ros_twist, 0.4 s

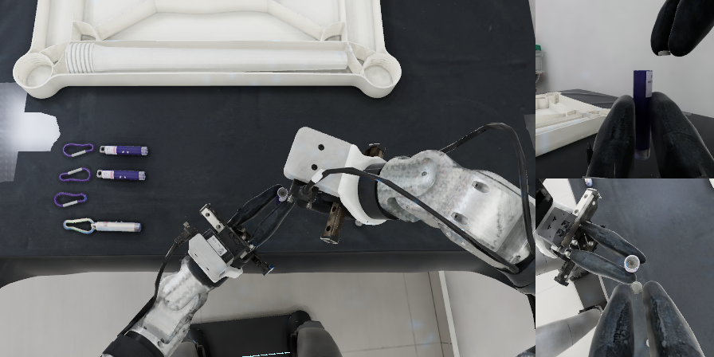R 272 -80 179, 23 52 -82, 91 -41 -1, 8. L 277 -49 134, 55 -76 35, -81 -59 1, 12. Camera 149 -8 719, 26 -5 -96, -11 -99 3

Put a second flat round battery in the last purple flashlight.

right_twist: {linear: {x: 0.003, y: 0.013, z: 0.001}, angular: {x: 0.00, y: 0.00, z: 0.00}}
right_gripper: {position: 0.005}
left_twist: {linear: {x: 0.000, y: 0.000, z: 0.000}, angular: {x: 0.00, y: 0.00, z: 0.00}}
left_gripper: {position: 0.000}
